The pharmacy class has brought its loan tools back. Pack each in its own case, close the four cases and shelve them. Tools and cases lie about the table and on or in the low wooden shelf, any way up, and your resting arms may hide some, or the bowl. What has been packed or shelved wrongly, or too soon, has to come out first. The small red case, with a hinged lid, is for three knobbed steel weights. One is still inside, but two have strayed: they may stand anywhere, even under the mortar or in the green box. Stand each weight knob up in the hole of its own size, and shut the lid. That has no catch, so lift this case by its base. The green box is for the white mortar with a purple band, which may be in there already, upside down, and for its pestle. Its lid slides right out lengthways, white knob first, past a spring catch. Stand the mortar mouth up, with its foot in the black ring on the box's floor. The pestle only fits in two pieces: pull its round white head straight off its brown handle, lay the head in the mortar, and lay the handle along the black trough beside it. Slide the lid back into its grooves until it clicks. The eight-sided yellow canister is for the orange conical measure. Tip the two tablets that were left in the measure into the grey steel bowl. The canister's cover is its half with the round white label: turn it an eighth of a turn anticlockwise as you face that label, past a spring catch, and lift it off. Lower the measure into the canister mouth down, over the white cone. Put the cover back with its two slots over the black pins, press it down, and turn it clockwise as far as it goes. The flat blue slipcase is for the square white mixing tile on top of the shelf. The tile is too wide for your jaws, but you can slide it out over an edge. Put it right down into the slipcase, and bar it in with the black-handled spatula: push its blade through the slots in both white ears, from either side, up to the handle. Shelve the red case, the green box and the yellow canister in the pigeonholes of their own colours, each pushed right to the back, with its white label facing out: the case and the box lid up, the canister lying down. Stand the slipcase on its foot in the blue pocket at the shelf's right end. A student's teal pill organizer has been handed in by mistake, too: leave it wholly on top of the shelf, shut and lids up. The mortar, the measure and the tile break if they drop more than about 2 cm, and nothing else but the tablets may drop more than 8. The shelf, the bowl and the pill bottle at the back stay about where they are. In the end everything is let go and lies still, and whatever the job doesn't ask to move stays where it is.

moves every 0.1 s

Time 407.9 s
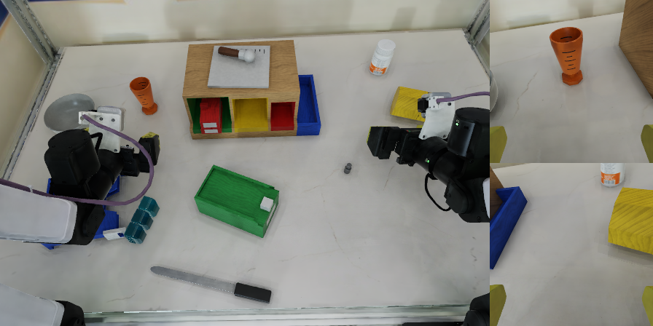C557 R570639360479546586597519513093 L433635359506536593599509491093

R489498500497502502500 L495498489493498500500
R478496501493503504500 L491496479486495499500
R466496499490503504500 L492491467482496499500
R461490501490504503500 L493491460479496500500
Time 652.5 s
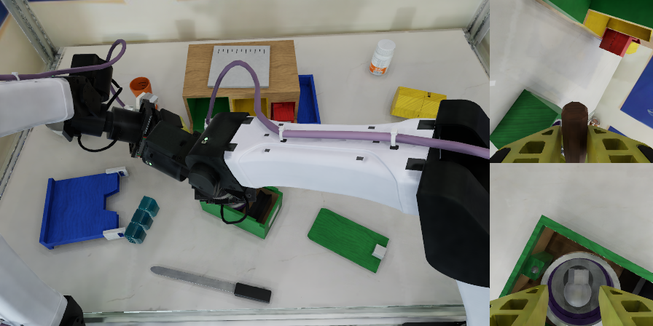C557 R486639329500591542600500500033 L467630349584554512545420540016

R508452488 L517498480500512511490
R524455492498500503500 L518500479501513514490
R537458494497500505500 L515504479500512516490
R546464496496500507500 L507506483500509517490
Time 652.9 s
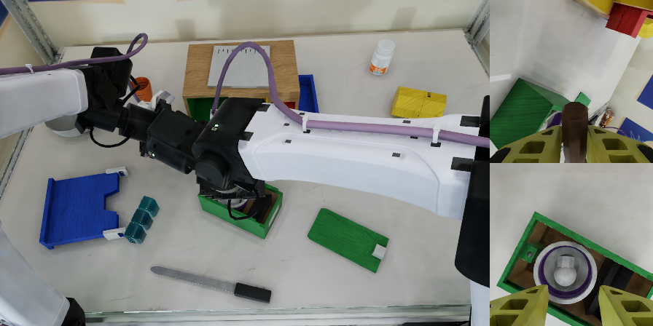C557 R492631327500591541600500499033 L473629345580561503556424533016

R537475498496500505500 L501504489501505514490
R533479497497499505500 L501504491501505514490
R532480493497497506500 L502506491501505514490
R539476490497496507500 L504504492502507515490
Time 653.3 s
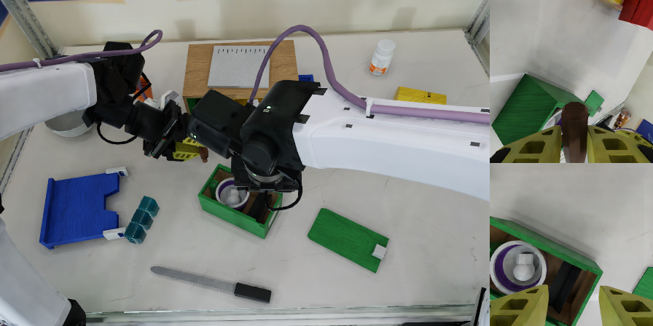C557 R505628326501593537600501496033 L475630343573568499565430529016

R529473495499496508500 L503504492502506513490
R527471496501496509500 L503505490501507514490
R530475494500495509500 L503507488501507515490
R537477493499495508500 L506506486502509516490
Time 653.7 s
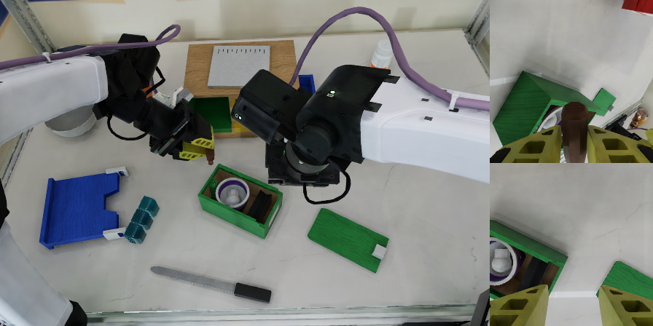C557 R515623326497593536600504496033 L478629342568574497572435523016

R528477496501496509500 L504507488501507514490
R526476494502495509500 L502507488501507514490
R529479492501494508500 L502507489502508515490
R536478493502494508500 L504507488502510516490
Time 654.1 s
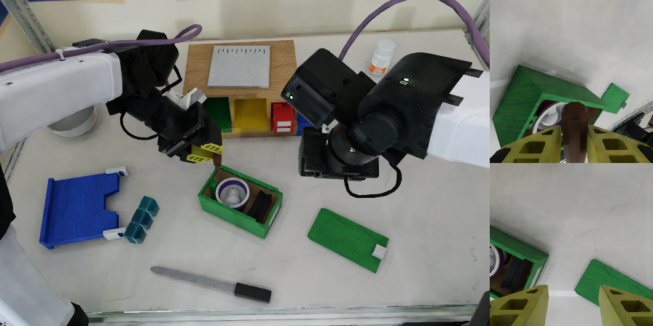C557 R527618326492593537599511495033 L482629339559580493580442514016

R528479494502494508500 L502507489502508514490
R528480491503494507500 L501508488502508515490
R530482490502493506500 L501508487503509516490
R536482489502494506500 L504506487504510517490
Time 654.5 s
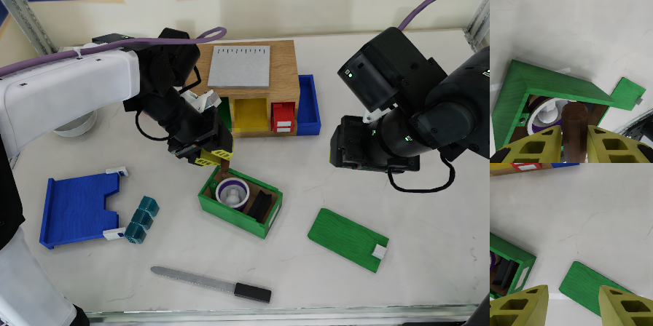C557 R538613326487591540599516495033 L486630336551586490586449505016

R536480490503495507500 L507506486505513519490
R532481488504494507500 L507506484506514521490
R524486488503493506500 L506507484507515523490
R517489488502493505500 L505507483508516523490
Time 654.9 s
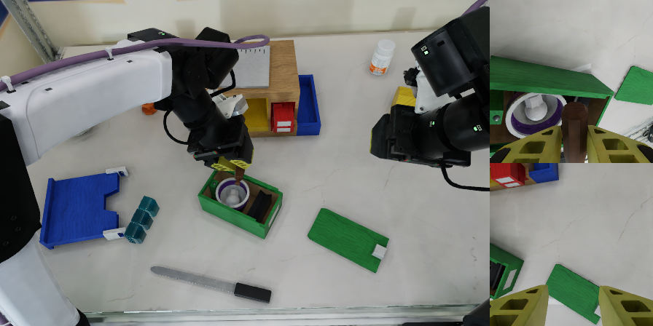C557 R550608326485589544598520493033 L493630331537592489592461488016

R511491489502493504500 L503507485508516523490
R509491490502494504500 L502507486509516524490
R504492491502495504500 L502506487510516524490
R500493491502495504500 L501505487511516523490
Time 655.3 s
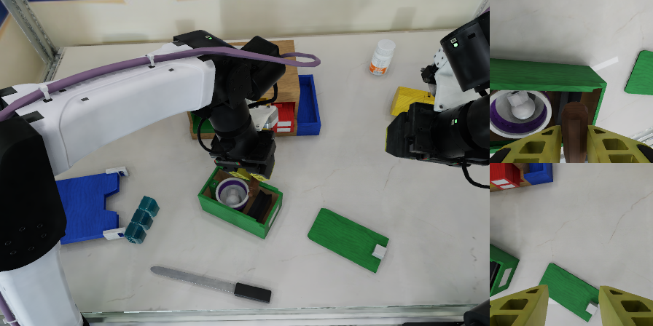C557 R554607325484588544598521494033 L499630326521597492592478469016

R496494492502495504500 L495504492509511518490
R497495492502495504500 L493505495508510517490
R497495492502496504500 L493505497508508516490
R497494493502496503500 L493504499508507514490
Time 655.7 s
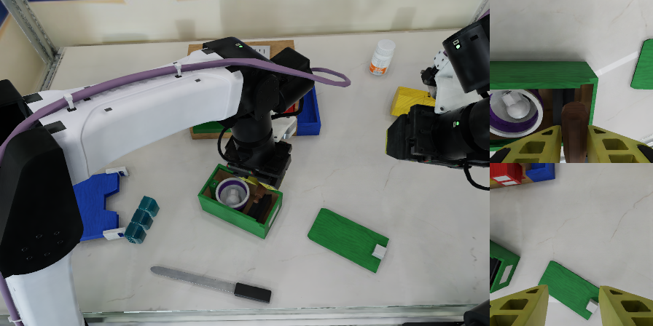C557 R554607324482588544597522496033 L502631324511599496590488459016

R497494495502497503500 L493507497506506511490
R498496497501498502500 L491508500505504510490
R498499498 L490510502505503509490
L490510502504502508490
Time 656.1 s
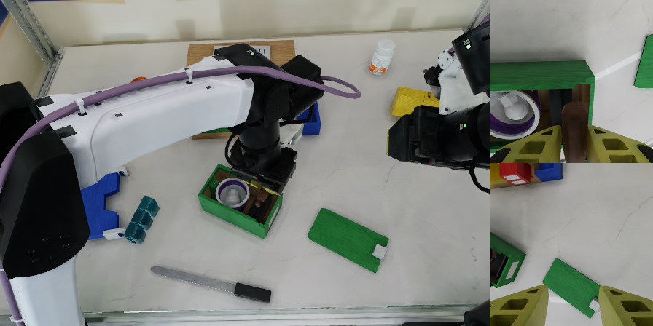C557 R553605323479587545597524498033 L503632323508600497589492455016

L491511501504502508490
L490513501504501507490
L490515500503501507490
L490514500503501507490
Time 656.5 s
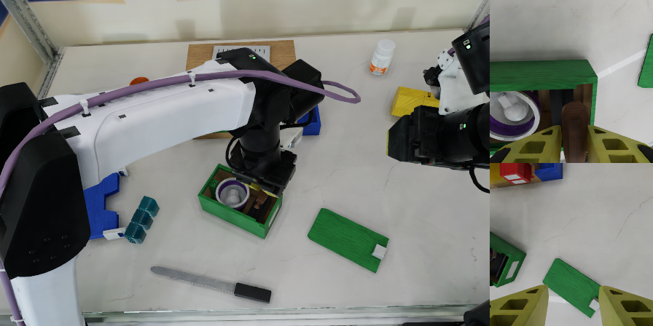C557 R553605323479587544597525498033 L502634322507600497589493455016

L492511502504501506490
L492510502504501506490
L492509502504501506490
L491509502504501506490
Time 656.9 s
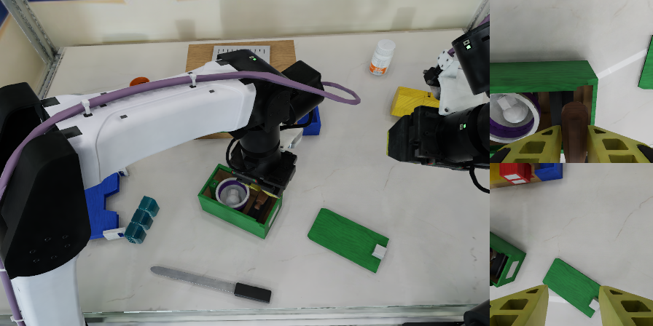C557 R553605323479587544597525498033 L502634322506600498589493455016

L491509502504501506490
L492507502503501506490
L495503502503501504490
L497501502
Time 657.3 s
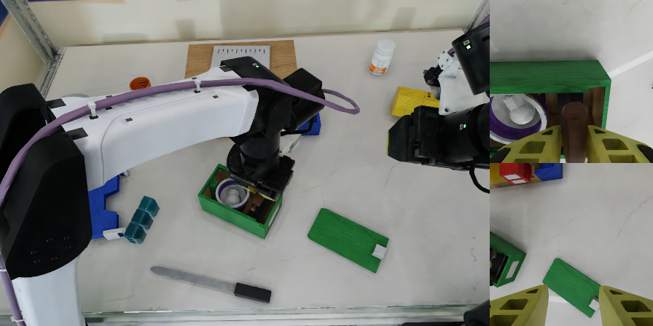C557 R553605323479587544597525498033 L501636323502600500589498454016

hold
hold
hold
hold
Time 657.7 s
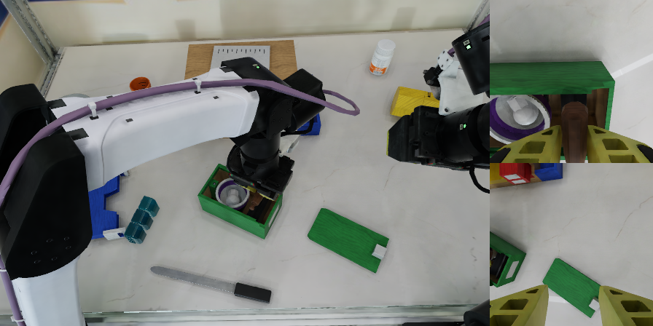C557 R553605323479587544597525498033 L500636323501600501589500454016

hold
L500502498
L500503497
L500503497
hold
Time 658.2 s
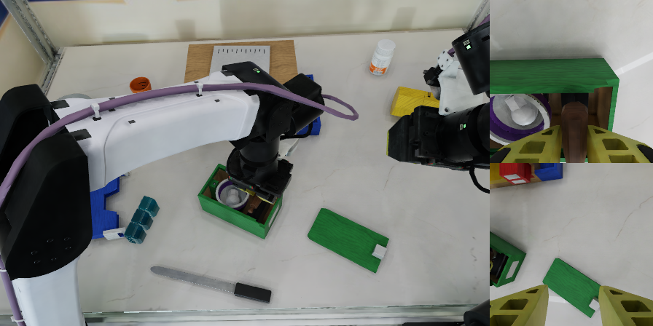C557 R553605323479587544597525498033 L500638322500600500588500453016

L502498500
L502497500
L501497500
L501497500
L501498500
L501498500
L501498500
L501498499
L501498499
L501498499
L500498500
L500498500
L500498500
L500498500
L500498500
L500498500
L500498500
L500498500
L500498500
L500498500
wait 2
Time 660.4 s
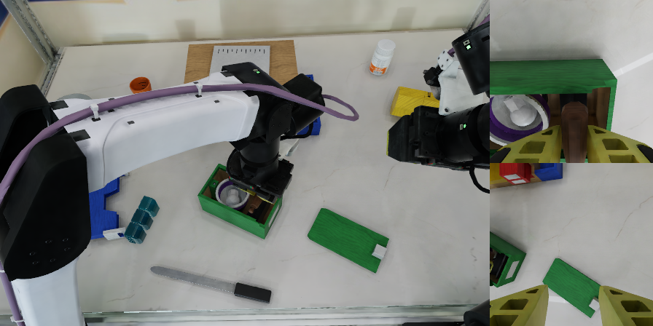C557 R553605323479587544597525498033 L500637322501600501588500453016

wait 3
L500502500
L500504501
L501506501
L501507501
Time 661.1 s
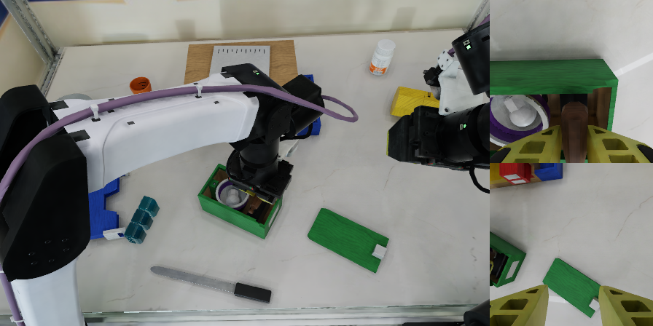C557 R553605323479587544597525498033 L500638322501600501588500453015

L501509502
L501511501
L502510502
L501511502
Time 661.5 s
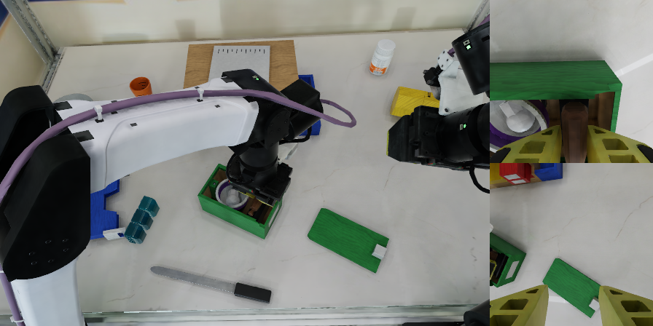C557 R553605323479587544597525498033 L500640322501600501588500453015

L501512501
L500513501
L501511501
L502508502
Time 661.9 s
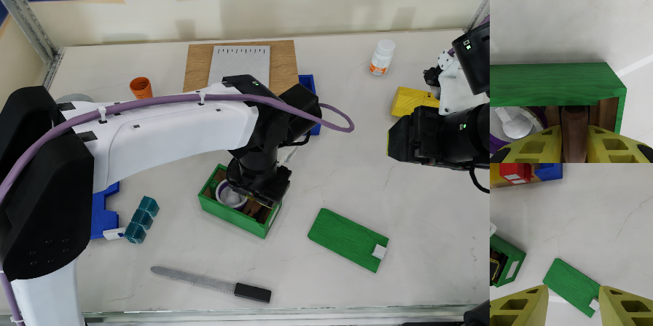C557 R553605323479587544597525498033 L499642322501600501588500453015

L501506502
L500506501
L500506500
L500506500
L500506500
L499506500
L499506500
L499506500
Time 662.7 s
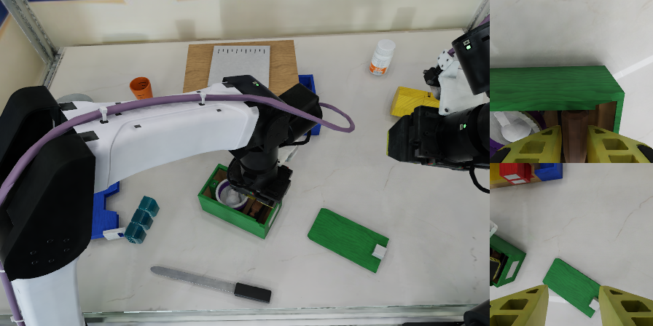C557 R553605323479587544597525498033 L500642322502600502588499453015

L499505500
L500502500
hold
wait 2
R497510493493504501500 L500500500500500500514
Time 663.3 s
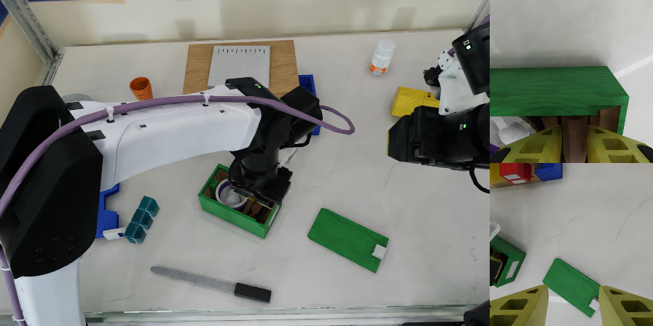C557 R553605323479587544597525498033 L500643322501600501588500453016

R494520486487508502500 L500500500500500500505
R497529480482512502529 L500485500
R500534476480514500529 L499471500
R502536474479516499516 L499461499
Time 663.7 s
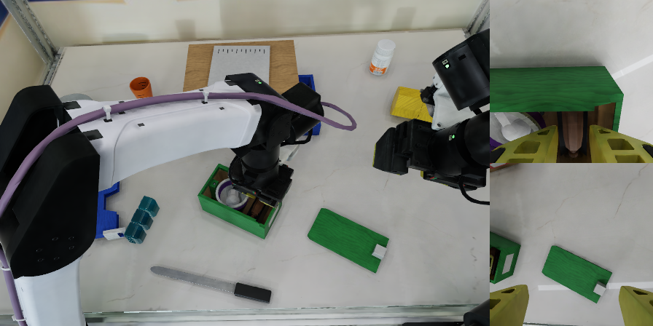C557 R553611319481591536596525486061 L500642323501600501588500453020

R501535473479517498500 L497456498
R500536472479517496500 L494467495
R500537471479518495500 L493476494
R500538471479518493500 L493484494
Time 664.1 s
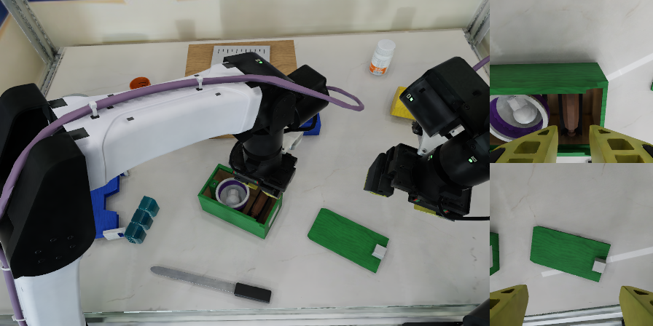C557 R552621312486597521592520468062 L501635323501600501588500453020

R501535472481517492500 L494485496
R502527479485514492500 L496485497
R503523483489511493500 L497485498
R504520486491508493500 L497485498
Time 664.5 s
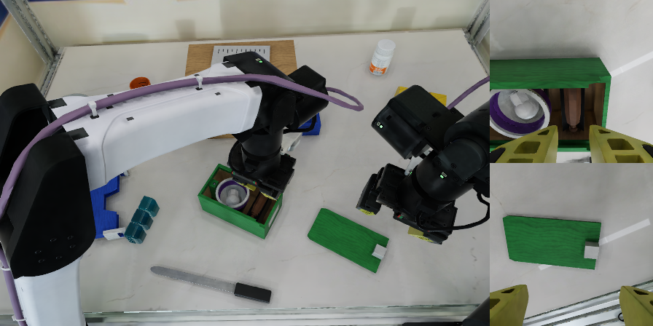C557 R551631305494600506587509452062 L500634323500600500588500453020

R504521486492506493500 L498486499
R503516491494504494500 L499488499
R502514495496502496500 L499490499
R501512499498500497500 L500493500
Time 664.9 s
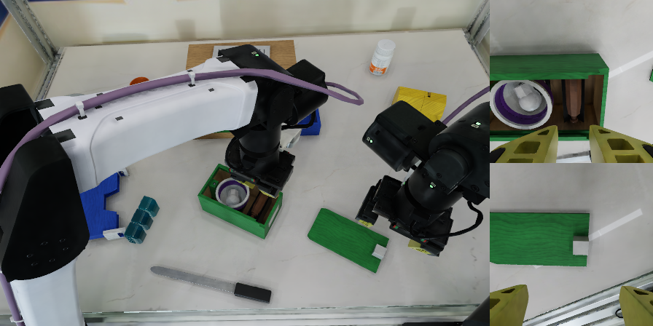C557 R552635302497600501586503448062 L500631322500600501588500453020

R501513500499499497500 L500497500
R501511500
R501511500
R501512500
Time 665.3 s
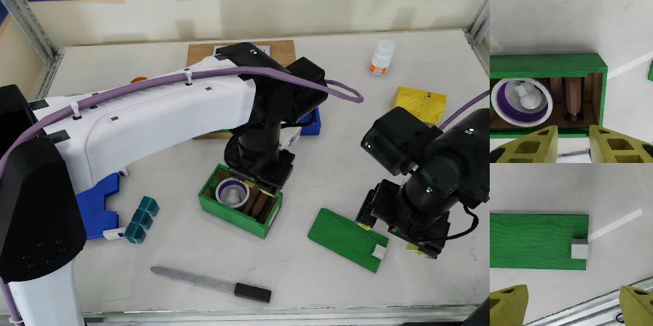C557 R552637302497600501586503449062 L500630322501600501588500453020

R501513500499499497500
R501510500499499497500
R501507501
R501505501
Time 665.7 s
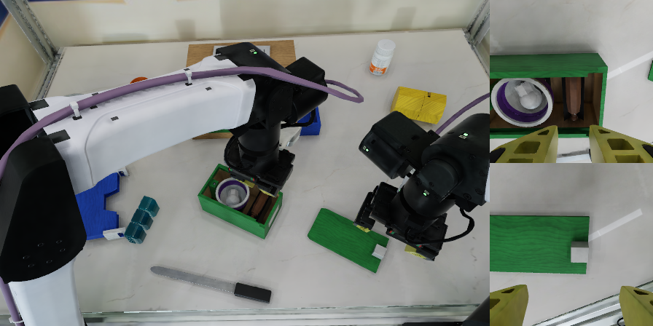C557 R552639302497600501586503449062 L500630322501600501588500453020

R501505500
R502505500499499497500
R502505499499499497500
R502504500
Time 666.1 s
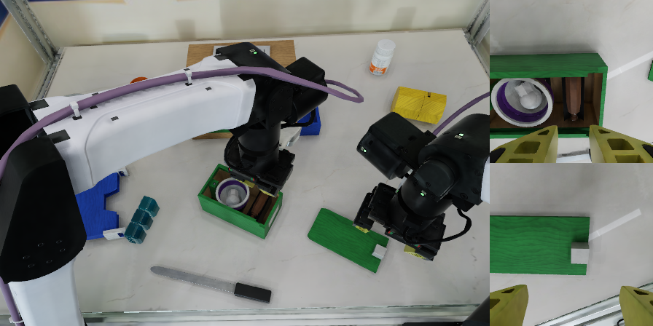C557 R552640302498600500586501449062 L500630322501600501588500453020

R502502500
hold
hold
hold
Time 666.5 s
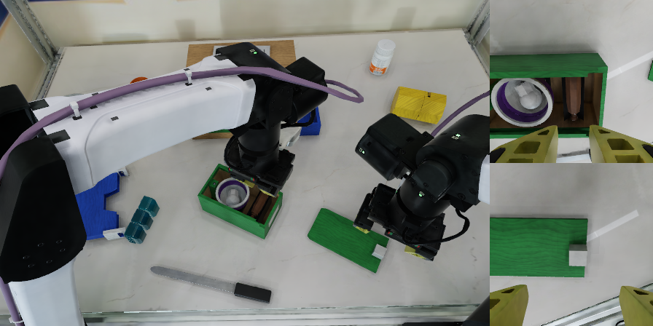C557 R552640302500600500586500449062 L500630322501600501588500453020

hold
hold
R500509499 L494505500495492499500
R499518498500501501500 L487510499491485498500
R499525498 L485509499489479497500
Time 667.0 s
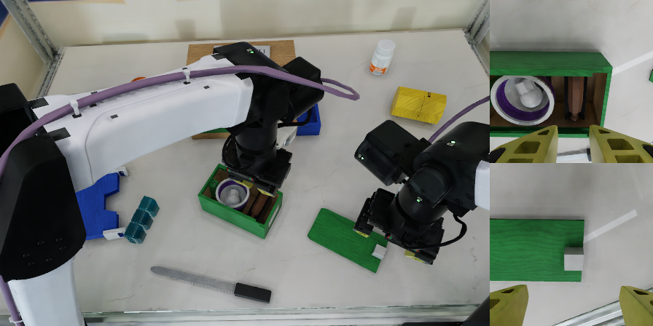C557 R553644300501600499586499449062 L498632322501600498591498460020

R498525500 L485507500489475496500
R496521503502500502500 L492499502491475495540
R495518505502500503500 L496496501492476494540
R495515505502500502500 L497494501493477494540
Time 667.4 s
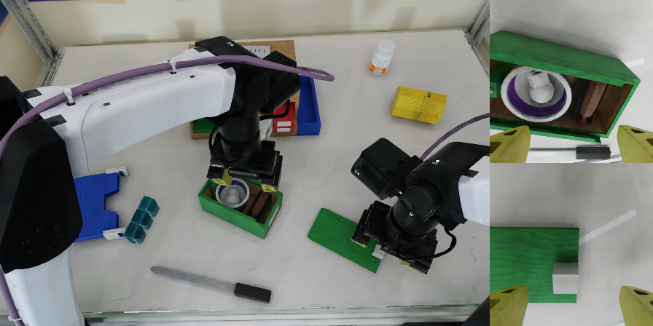C557 R554651299501600498586498449062 L494633324504600492598494480059

R496514504 L497492501493477494533
R496508504 L494494501492476494523
R497504503 L492496501491475494507
R497500503 L490498500489474495500
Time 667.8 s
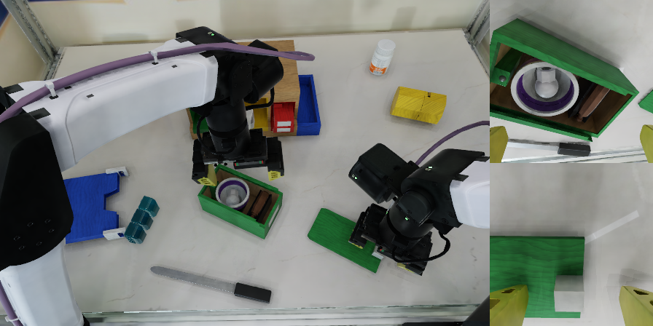C557 R553654300500600499586499449062 L492631326511599489599489506092

R498500502 L491499500489474495500
L491499499488475494500
L491499498488475494500
L491498499488475494500
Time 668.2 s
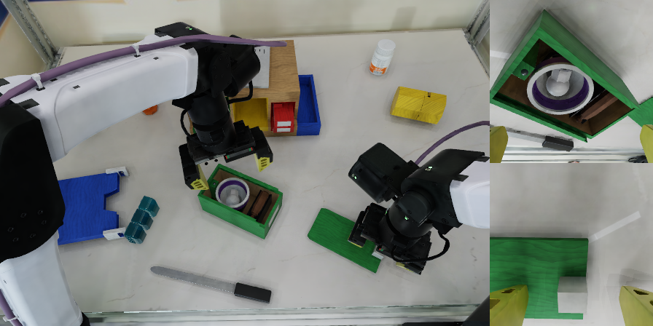C557 R553654300500600500586500449062 L488631327517597484595488528092

L493498500488475494500
L493498500488475494500
L493498500488475494500
L493498500488475494500
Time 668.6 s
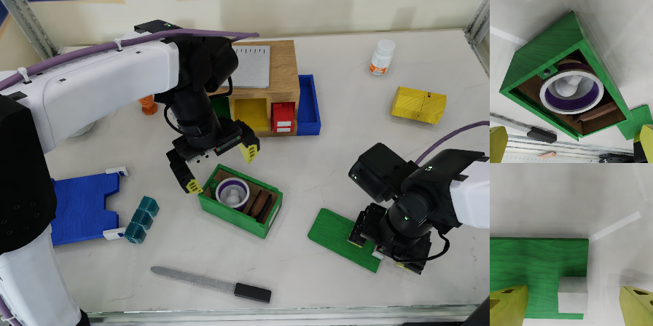C557 R553654300500600500586500449062 L484631329525595480583490554092

L494497501488475493500
L494497501488476493500
L494497502488476493500
R499500500500500500460 L494497502488476493500
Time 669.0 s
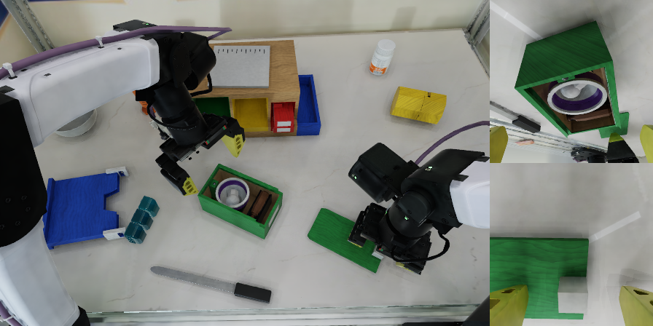C557 R553654300500600500586500449052 L480631330533592477568494573092

R499500500500500500460 L495497502488476493500
R499500500500500500460 L497500502489478493500
R499500500500500500478 L500502501490481493500
R500500500500500500483 L504506499493487494500
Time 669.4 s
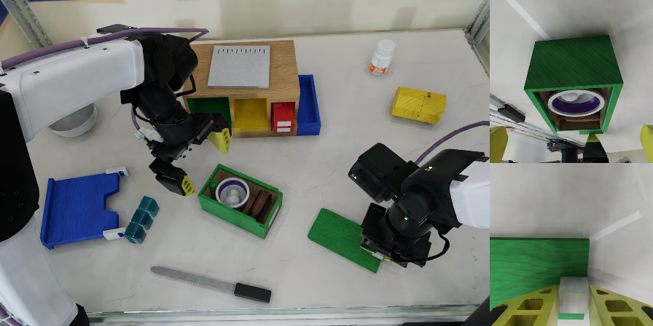C557 R553654300500600500586500449018 L478632331539589477553499585092

R500500500500500500483 L508509497496492495500
R499484500500501501483 L510510496497496495500
R499470500 L511509496498498495500
R499470500 L510505497499498495500
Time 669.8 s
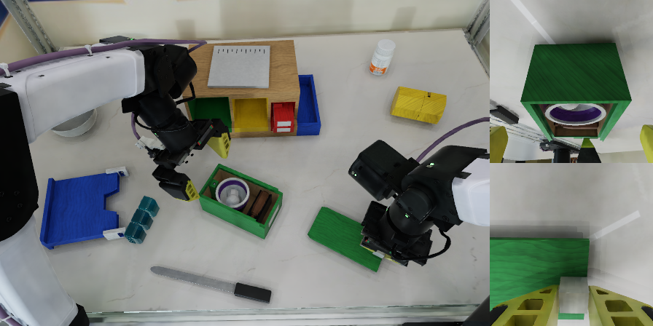C557 R552651301499600500586501449018 L478636331542588477547500588092

R488466498 L509502497499499496500
R480468492 L508500497498499496500
R483474491497500498490 L508498497498500496500
R483476494497501498490 L507498496498500496500
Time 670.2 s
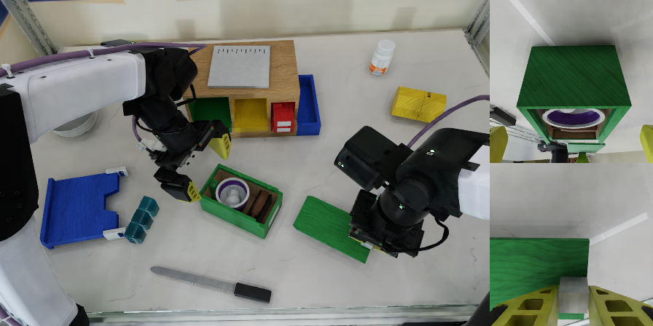C557 R545643302497600503587504451018 L479636331543588478546500589092

R486481492495501497490 L507498496498500497500
R486482492496500497490 L506498496498500497500
R487482495497499498490 L504499497
R490485496498500498490 L502500498
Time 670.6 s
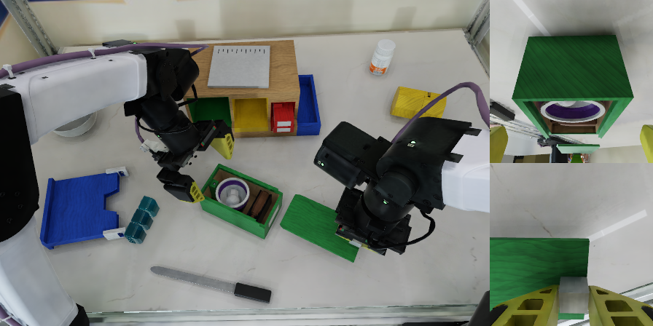C557 R539639301498600502588502452018 L480636330545586477546500589092

R491486497498500498490
R495489497
R497494499
R499497500
